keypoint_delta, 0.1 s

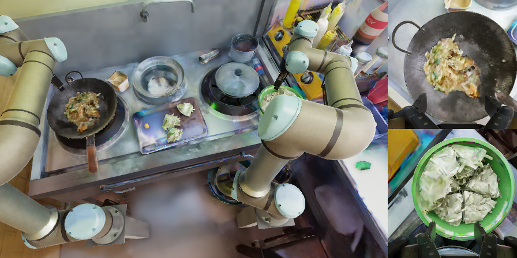R 402 839 689, 0 100 0, -58 0 -81, 60. L -636 760 626, 1 100 0, 83 0 -56, 87. Camera 1051, -2 88 47, 100 2 0

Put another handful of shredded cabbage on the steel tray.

R548497510497500509503500494 L500500500504500498496500503
